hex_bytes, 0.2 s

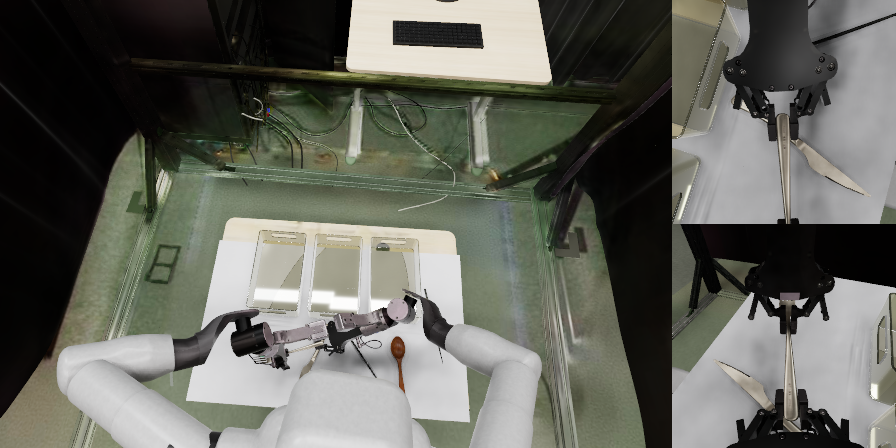R -34 1204 240, -87 44 -24, -27 1 96, 13. L -130 1200 213, 21 98 5, 25 0 -97, 5. Camera 1292, 1 89 46, 100 -1 0

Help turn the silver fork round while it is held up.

7F57F08057F780780BFFF8008058017F97FD80EFFF
